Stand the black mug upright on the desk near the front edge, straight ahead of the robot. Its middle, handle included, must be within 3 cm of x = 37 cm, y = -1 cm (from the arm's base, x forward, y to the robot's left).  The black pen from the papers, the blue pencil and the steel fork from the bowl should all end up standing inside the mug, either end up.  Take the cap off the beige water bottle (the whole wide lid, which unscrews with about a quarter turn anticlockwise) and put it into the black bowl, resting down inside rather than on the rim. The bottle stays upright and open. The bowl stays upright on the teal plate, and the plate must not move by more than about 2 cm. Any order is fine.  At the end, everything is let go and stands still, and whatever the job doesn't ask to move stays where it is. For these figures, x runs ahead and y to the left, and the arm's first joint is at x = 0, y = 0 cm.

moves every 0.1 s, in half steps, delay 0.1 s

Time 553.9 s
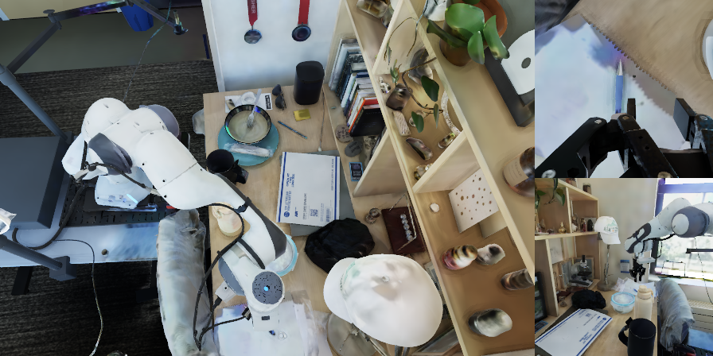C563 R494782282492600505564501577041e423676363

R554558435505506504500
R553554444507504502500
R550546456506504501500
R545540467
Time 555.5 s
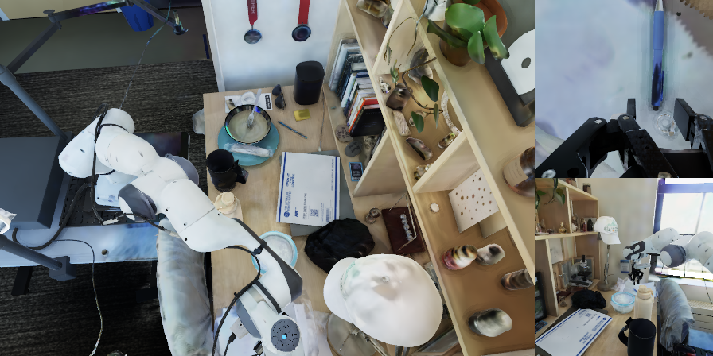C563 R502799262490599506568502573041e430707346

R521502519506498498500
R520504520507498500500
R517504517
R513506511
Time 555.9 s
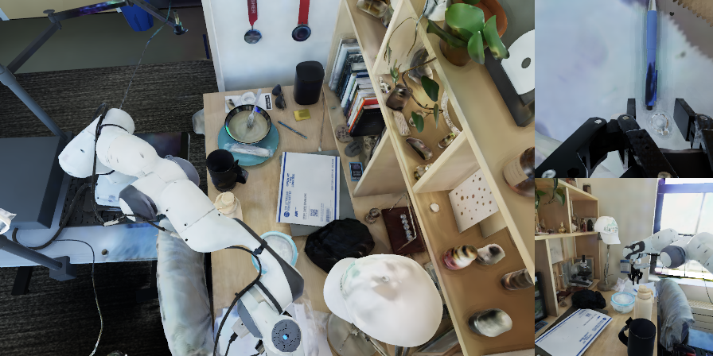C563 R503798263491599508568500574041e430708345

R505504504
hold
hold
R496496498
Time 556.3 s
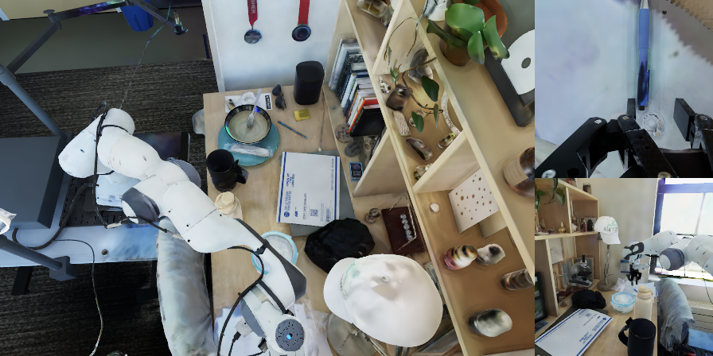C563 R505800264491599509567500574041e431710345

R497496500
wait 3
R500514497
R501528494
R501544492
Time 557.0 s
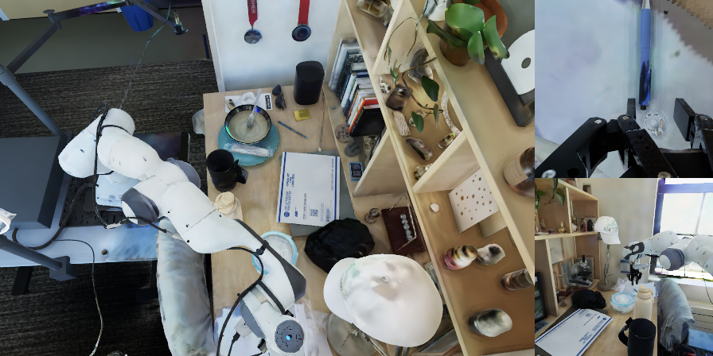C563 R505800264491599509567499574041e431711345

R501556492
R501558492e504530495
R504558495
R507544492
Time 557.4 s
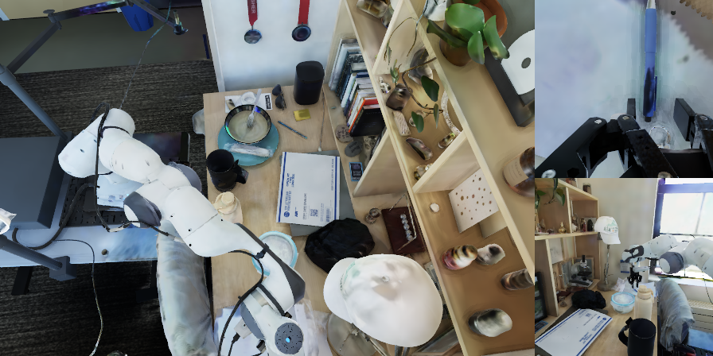C563 R503807264489599511568499574041e431715344

R507532490495500496500
R507522490495500496500
R508514491495500496500
R508512491495500496500
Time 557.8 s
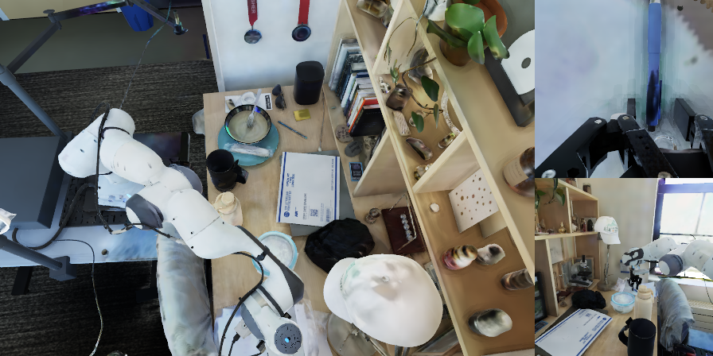C563 R503811264489599510568499574041e431717344

R507510492
R507510492
R505510494
R505510494
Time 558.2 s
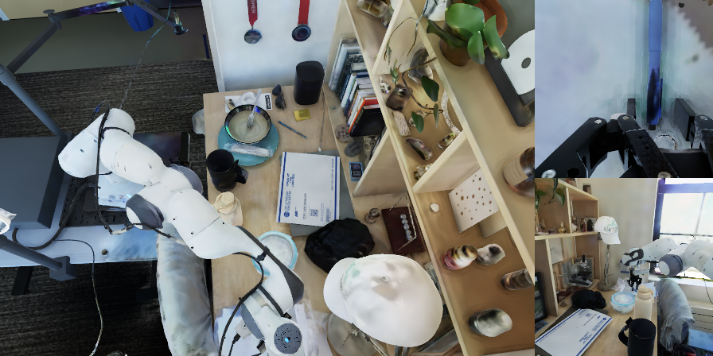C563 R503812264490599510568500574041e431717344

R505510494
R505508494496500498460
R503508498496500498460
R502506499499500498462
R497508500500500500472
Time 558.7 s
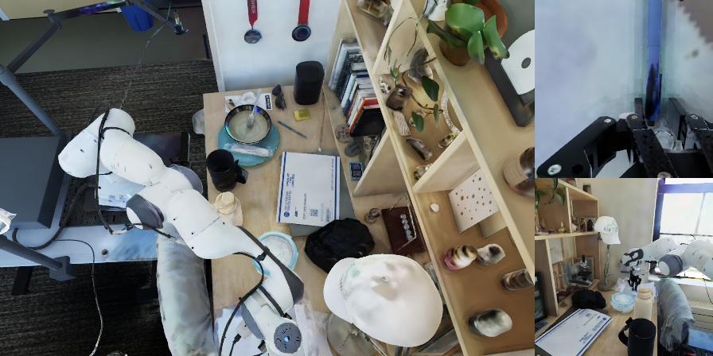C563 R505812263491599509568500574023e431718344

R493508500498500501481
R492508499498500501487
R493506500500500503487
R493504500501500502487
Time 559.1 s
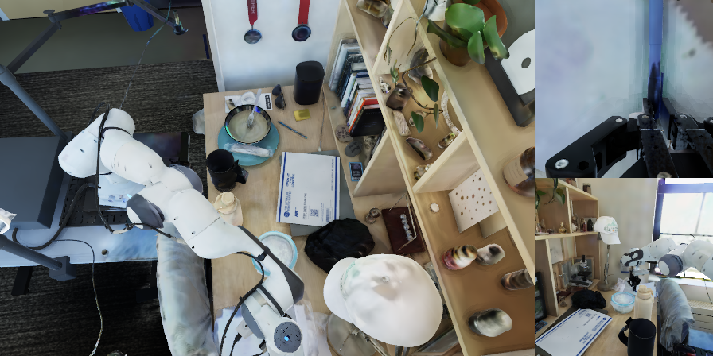C563 R505812263492599508568500574013e431717344

R493504500
R493504500
R493504500
R493504500
R493488500
R493472500
R493444500
R493418500
R492404503
R490402507
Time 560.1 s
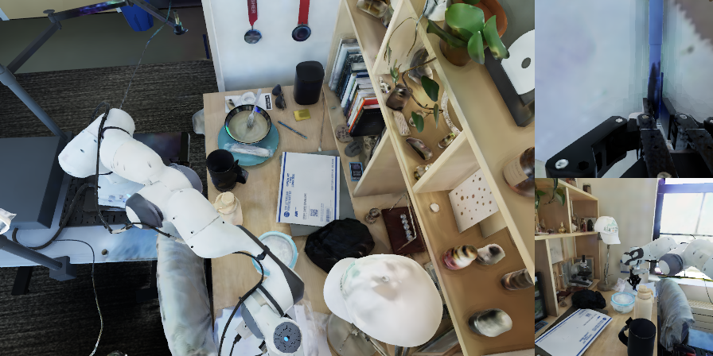C563 R505809262493599508568499573013e431716344

R487424509
R487448509
R484468509502498506490
R486478508500498507490
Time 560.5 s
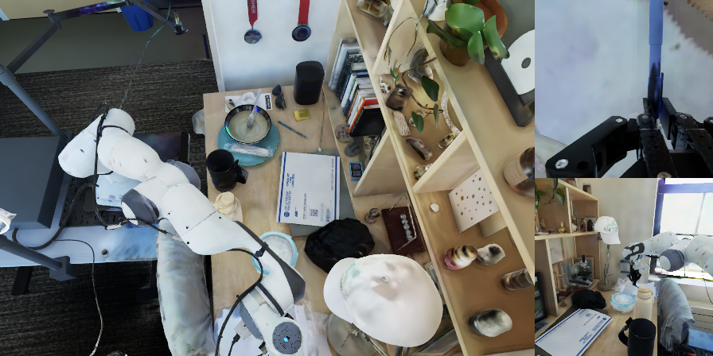C563 R506800262494599508568498573013e431711344

R487480509500498507490
R489476508499498506490
R492476506
R494480505
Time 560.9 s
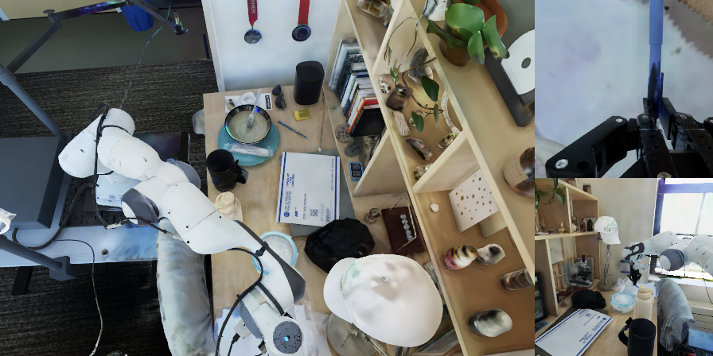C563 R505800263492599508568499573013e431711345

R495488504
R496498501
R497504500
R500506500
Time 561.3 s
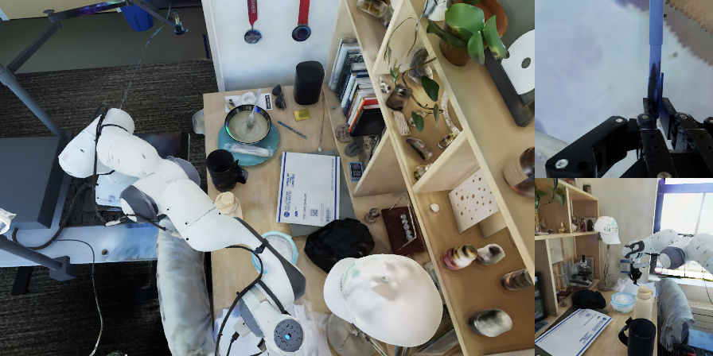C563 R504797263491599508568500574013e431708345

R502504499
R505502496
R505500496
R505500496
R505500496
R505500496
R504500495
R504500495
R504500495
R502500496
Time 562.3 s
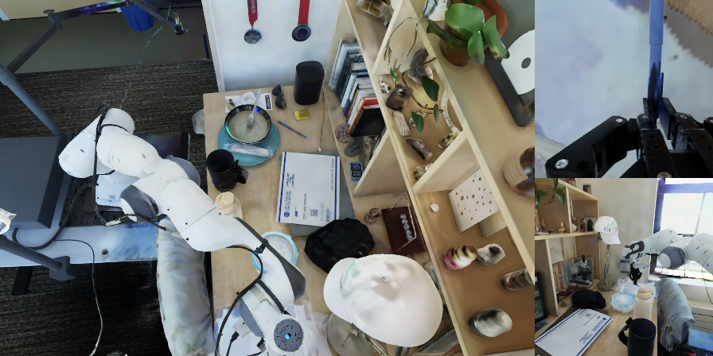C563 R504798264491599508568500574013e431708346

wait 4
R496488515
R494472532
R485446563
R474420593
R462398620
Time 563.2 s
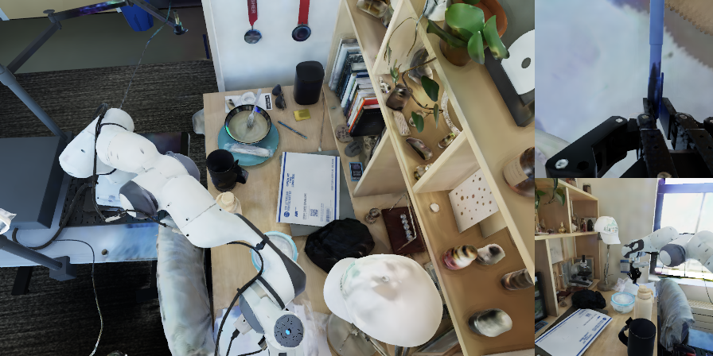C563 R505794265492599506567501574013e431703349

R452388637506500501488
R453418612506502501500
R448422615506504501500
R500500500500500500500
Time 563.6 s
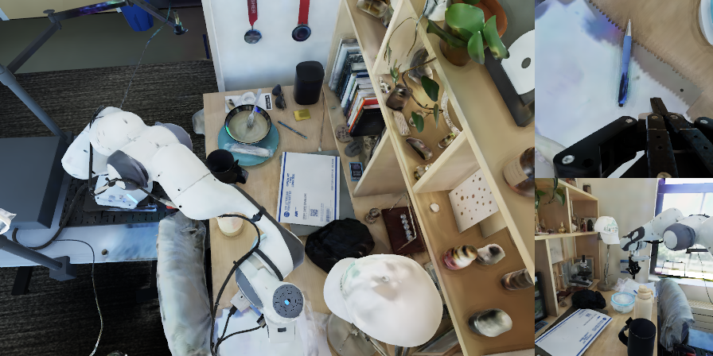C563 R503779279491599506566501575000e429685359

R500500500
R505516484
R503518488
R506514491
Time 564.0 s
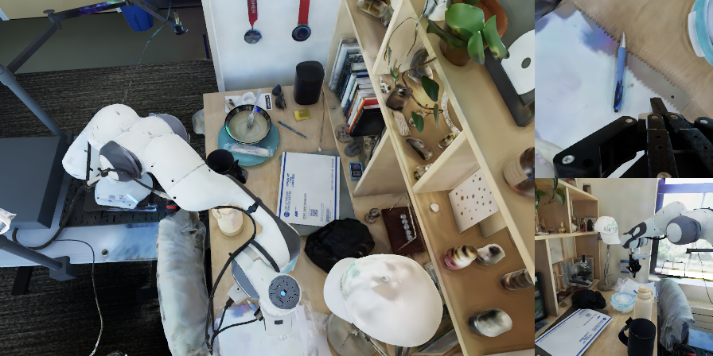C563 R502776282491599507566501575000e426680362

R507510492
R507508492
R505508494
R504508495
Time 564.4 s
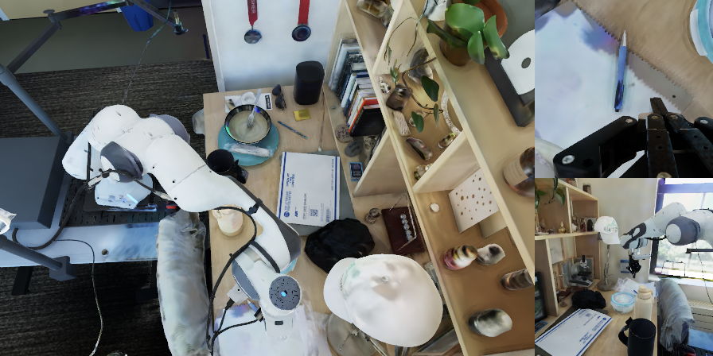C563 R502776281491599506566501575000e427681361

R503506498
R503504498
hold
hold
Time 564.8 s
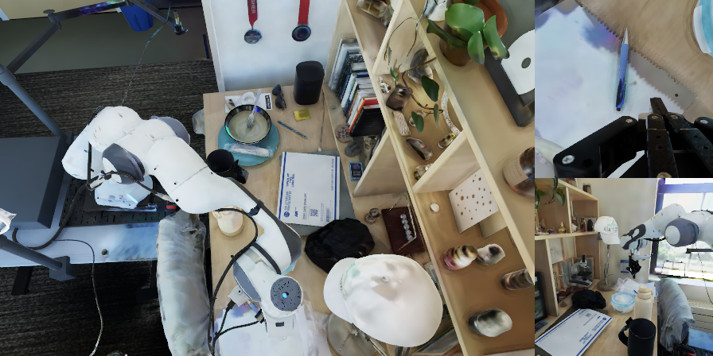C563 R502777280491599506566502575000e427682361

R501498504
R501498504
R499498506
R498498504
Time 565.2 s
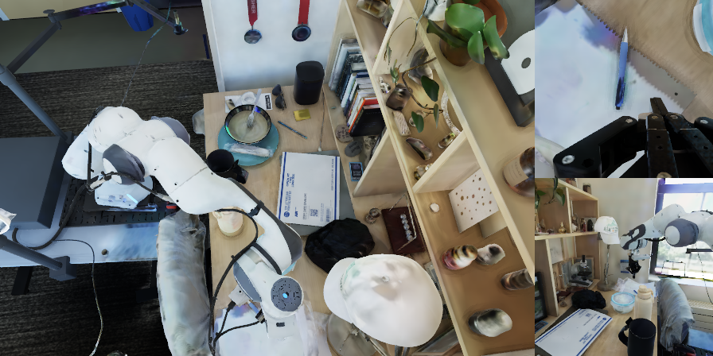C563 R503777280491599506566501575000e427682361

R497498502
R497498502
R501516487503504500514
R504534472504506502509
R508554454506508501536
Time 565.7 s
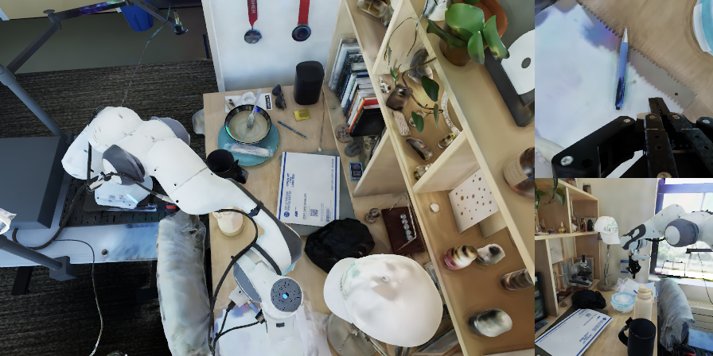C563 R503778280491599506566501575007e428683360

R514570445507512502527
R516560458506510501525
R520558466506510501519
R523550473506510501510
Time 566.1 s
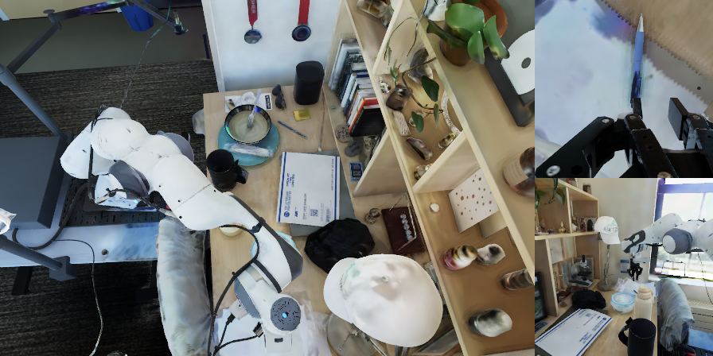C563 R502786272490599508569501573035e429692354

R523544481506510501500
R521534485504510499500
R519534489504508499500
R516530495504508499500
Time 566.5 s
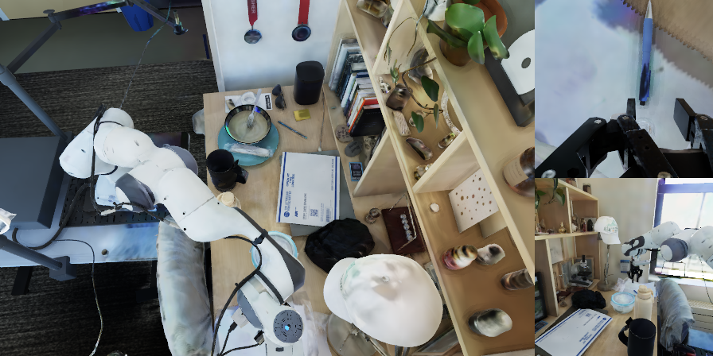C563 R502792268489599509570501571041e430700349

R516526498504508499500
R516524501504508499500
R514524502504506499500
R514518505504506499500
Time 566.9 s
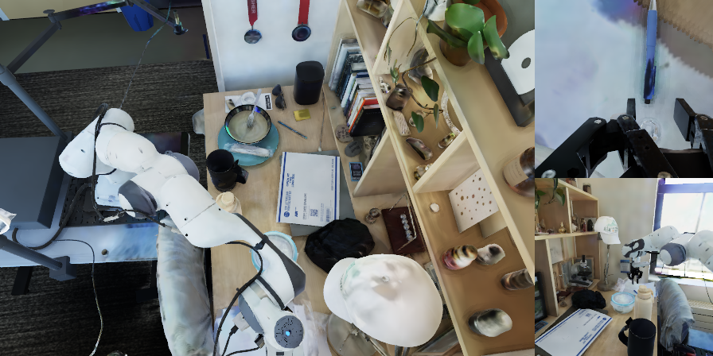C563 R503796266489599510572501570041e431705347

R513518508504506499500
R512520509504506499500
R511516512504506499500
R511512512503506498500
